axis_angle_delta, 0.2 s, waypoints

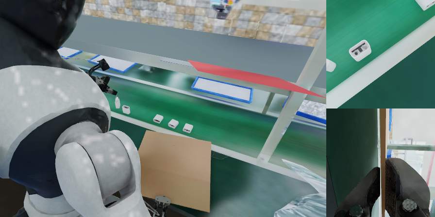R 198 -212 49, 84 54 -9, 8 4 100, 3. L 359 346 245, 80 -22 -56, -26 -97 1, 120. Camera -59 -474 821, 54 55 -64, 72 -70 0

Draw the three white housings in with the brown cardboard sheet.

right position: -0.8 -2.9 -3.4; rotation: -0.36 0.00 -0.93 2.3; gripper: 0.0
